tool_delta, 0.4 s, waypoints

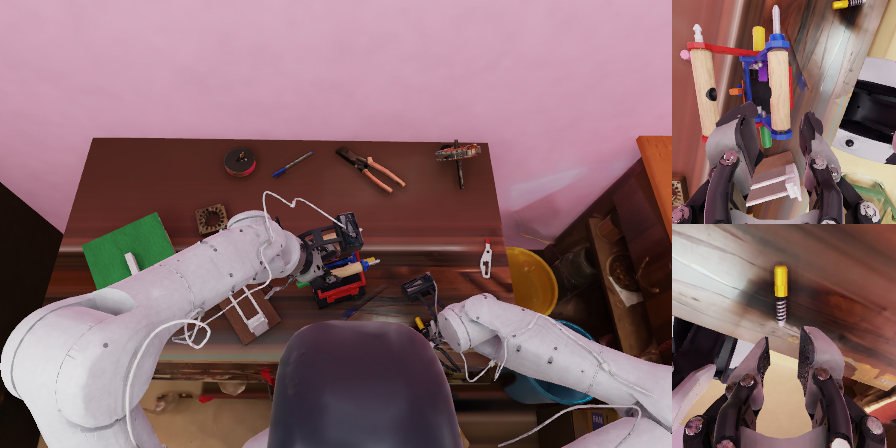R 237 1043 247, -7 98 17, 90 -1 43, 24. L 2 879 336, 50 85 18, 29 3 -96, 34. Camera 1111, 1 90 45, 100 -1 0

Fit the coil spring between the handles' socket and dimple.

R497497551500499502501 L500500500500500500501
